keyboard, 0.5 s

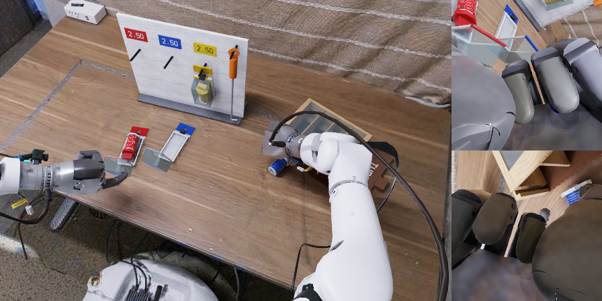R 157 837 535, 29 90 31, 72 0 -69, 46, tips -17 -139 238, -14 -190 237, 4 -138 136, 28 -137 128, 37 -151 114. L -309 786 472, 15 45 88, 99 0 -17, 70, tips -64 130 223, -62 209 223, -24 140 125, -1 144 121, 16 150 113. Camera 901, 0 84 55, 100 0 0

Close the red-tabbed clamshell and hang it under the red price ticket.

R> d2 f1 s1 z3 L> z3
